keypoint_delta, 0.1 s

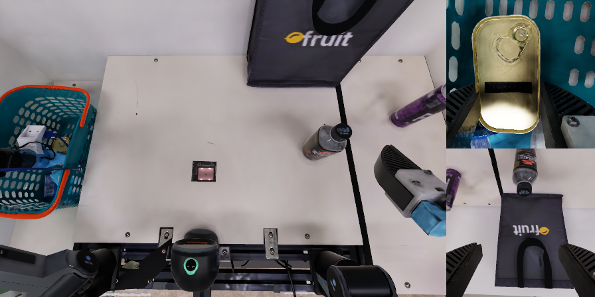R 263 248 59, 3 65 76, -100 3 2, 96. L -576 691 168, -13 95 28, 99 13 1, 55. Camera 731, -1 96 28, 100 1 0

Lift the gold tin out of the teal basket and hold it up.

R497501504496507497496499498 L503463500458494501538505502
